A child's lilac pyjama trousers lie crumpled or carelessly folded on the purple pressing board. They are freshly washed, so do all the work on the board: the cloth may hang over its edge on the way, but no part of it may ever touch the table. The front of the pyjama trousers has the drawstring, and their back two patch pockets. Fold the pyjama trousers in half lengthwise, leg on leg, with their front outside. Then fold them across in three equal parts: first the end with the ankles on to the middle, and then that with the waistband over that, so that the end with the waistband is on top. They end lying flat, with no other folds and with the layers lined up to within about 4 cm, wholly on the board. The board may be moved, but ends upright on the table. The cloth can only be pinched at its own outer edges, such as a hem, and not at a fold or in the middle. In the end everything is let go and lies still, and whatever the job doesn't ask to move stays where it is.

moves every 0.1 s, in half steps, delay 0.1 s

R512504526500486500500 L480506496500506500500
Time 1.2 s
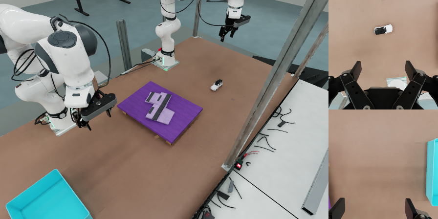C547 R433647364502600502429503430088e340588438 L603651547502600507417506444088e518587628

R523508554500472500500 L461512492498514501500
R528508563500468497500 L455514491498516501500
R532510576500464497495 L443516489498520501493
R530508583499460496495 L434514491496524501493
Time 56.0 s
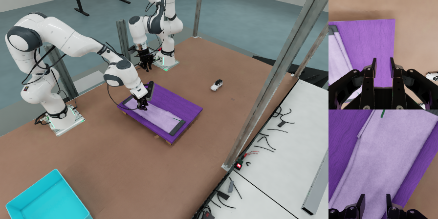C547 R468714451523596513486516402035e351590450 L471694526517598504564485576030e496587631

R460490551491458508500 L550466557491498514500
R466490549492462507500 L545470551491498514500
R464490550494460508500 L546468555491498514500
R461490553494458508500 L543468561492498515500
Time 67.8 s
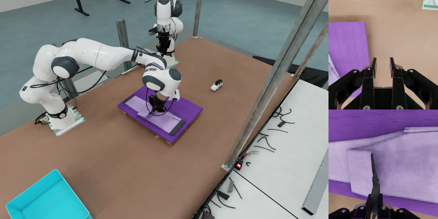C547 R481712444468592524570540440012e388618440 L496681552500600500564500577030e492593671

R520532493503492497490
R520532493503494497490
R517530493503496497490
R514522495
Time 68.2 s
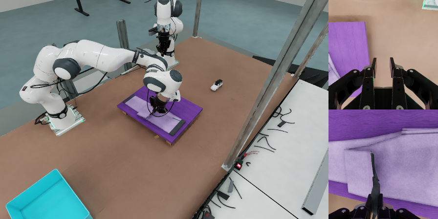C547 R482714443468592524571540442012e390620440 L496681552500600500564500577030e492593671

R510512499
R504500502
R501494504
R498492504
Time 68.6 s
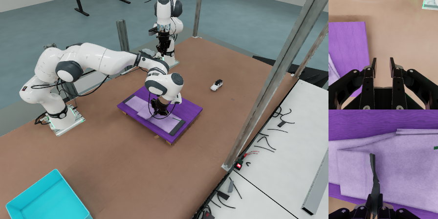C547 R484718442469592524572540443012e391623439 L496681552501600500564500577030e492593671

R497494505
R495494504
R494496505
R494496505
R494496505
R494496505
R494496505
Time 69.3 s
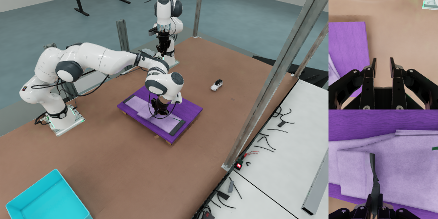C547 R484717442469592524572539443012e391623439 L496681552501600500564500577030e492593671

R494498505
R493500504
R494502502
R496502501
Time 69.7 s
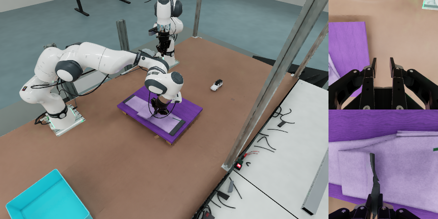C547 R484716443469592524572539443012e391622440 L496681552501600500564500577030e492593671

hold
hold
hold
hold
